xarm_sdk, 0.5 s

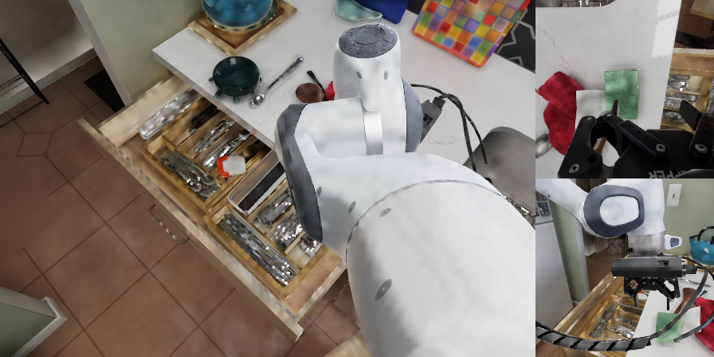R 416 -369 321, -1 -22 -98, -33 92 -20, 88. Camera 167 -13 952, 43 -24 -87, -51 -86 -2
arm.set_servo_cartesian([415.7, -368.7, 321.0, -168.3, -4.5, -161.2])
arm.set_gripper_position(849)

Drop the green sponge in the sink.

arm.set_servo_cartesian([439.2, -396.1, 318.7, -167.4, -3.6, -159.7])
